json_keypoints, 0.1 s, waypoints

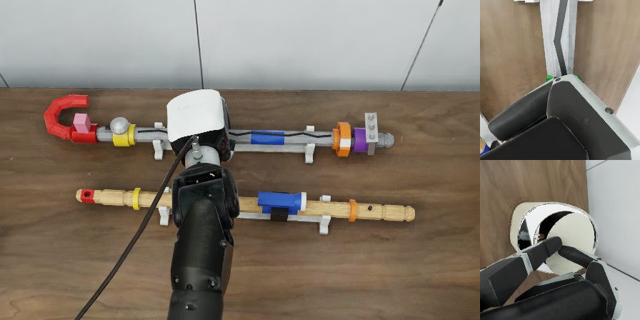R 523 -464 176, 45 9 -89, 89 -15 44, 0, tips 6 150 173, -5 160 170, -16 123 109, -30 128 112, -51 130 118. L 609 34 33, 14 -33 -93, 99 -3 16, 21, tips 45 141 167, 43 180 163, 39 129 100, 54 130 101, 76 130 103. Camera 150 8 844, 46 0 -89, 1 -100 0
{"right": {"points": [468.5, -475.3, 282.8, 514.2, -462.7, 172.1, 532.0, -465.8, 180.9], "thumb": [6.5, 150.0, 172.8], "index": [-5.0, 159.6, 169.8], "middle": [-16.3, 123.5, 108.6], "ring": [-29.8, 128.1, 112.0], "little": [-51.0, 129.7, 118.0]}, "left": {"points": [592.4, 74.2, 144.9, 629.7, 33.8, 36.2, 588.9, 35.0, 29.6], "thumb": [45.1, 141.3, 166.7], "index": [43.3, 180.1, 163.0], "middle": [39.4, 128.7, 100.4], "ring": [54.2, 130.4, 101.1], "little": [76.1, 130.3, 103.0]}}

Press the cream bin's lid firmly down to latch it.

{"right": {"points": [465.6, -474.1, 242.0, 509.1, -461.3, 130.5, 527.0, -464.4, 138.9], "thumb": [6.4, 149.9, 172.8]}, "left": {"points": [592.6, 75.4, 142.7, 618.3, 34.3, 32.5, 598.6, 34.9, 29.4], "thumb": [45.5, 140.1, 167.0], "index": [43.0, 178.9, 162.7]}}
